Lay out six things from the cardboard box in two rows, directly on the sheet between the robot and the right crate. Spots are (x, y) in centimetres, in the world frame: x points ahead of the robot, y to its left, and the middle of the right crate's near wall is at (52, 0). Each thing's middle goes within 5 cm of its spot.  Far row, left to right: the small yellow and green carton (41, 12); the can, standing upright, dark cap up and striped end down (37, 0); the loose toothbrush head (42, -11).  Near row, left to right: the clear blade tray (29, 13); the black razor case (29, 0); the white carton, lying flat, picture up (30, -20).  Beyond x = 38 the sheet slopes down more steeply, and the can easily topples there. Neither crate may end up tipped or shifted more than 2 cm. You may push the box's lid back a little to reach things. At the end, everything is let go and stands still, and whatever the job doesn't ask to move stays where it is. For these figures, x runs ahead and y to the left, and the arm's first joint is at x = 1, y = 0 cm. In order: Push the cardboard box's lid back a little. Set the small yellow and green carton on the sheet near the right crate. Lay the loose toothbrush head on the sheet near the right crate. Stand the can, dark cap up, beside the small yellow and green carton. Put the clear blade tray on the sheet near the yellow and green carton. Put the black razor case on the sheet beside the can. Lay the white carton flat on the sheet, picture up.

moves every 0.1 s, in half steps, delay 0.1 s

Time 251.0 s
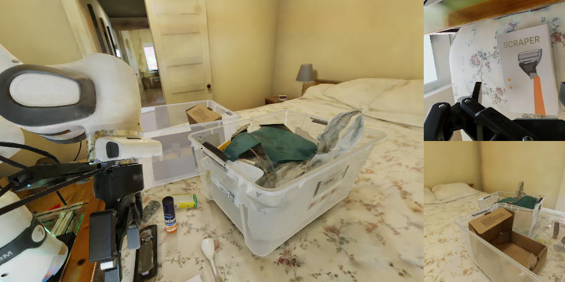C527 R457573286505585448483552584089e358447315

hold
hold
hold
hold
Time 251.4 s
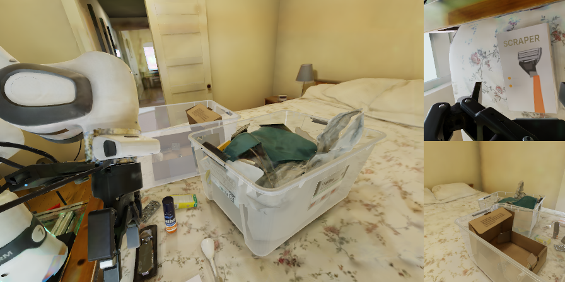C527 R457573286506586449483552584089e357448315

hold
hold
hold
hold
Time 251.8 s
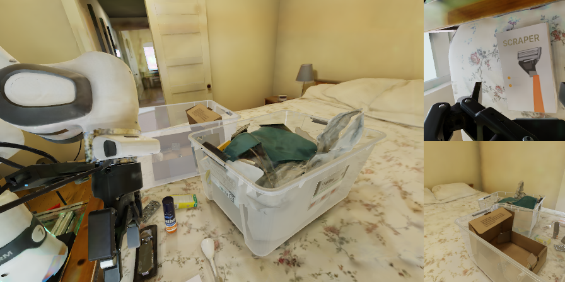C527 R457573286507586449483552584089e357448315

hold
hold
hold
hold
